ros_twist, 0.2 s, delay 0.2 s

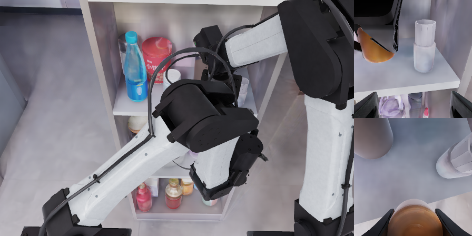R 419 -92 -284, 47 -14 -87, -26 -97 2, 37. L 342 -126 -311, 98 -13 -13, -13 -99 0, 68. Camera -156 36 283, 65 -1 -76, 1 -100 2

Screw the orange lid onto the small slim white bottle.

right_twist: {linear: {x: -0.117, y: 0.020, z: 0.114}, angular: {x: -0.01, y: -0.02, z: 1.29}}
right_gripper: {position: 0.021}
left_twist: {linear: {x: 0.072, y: -0.013, z: -0.010}, angular: {x: 0.00, y: -0.03, z: 0.00}}
left_gripper: {position: 0.068}
